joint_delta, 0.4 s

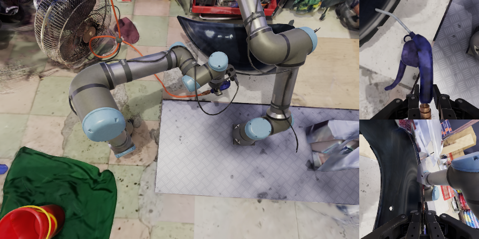R joints -68 -129 -35 -166 88 111, 481 -373 404, -79 -38 -48, -57 16 81, 5. L joints -147 -101 -96 -63 89 9, 216 -175 228, 8 -18 -98, -92 -40 0, 28. Camera -200 5 1067, 26 2 -96, 5 -100 0

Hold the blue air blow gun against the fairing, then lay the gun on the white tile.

R500500500500500500495 L504493508499499505472
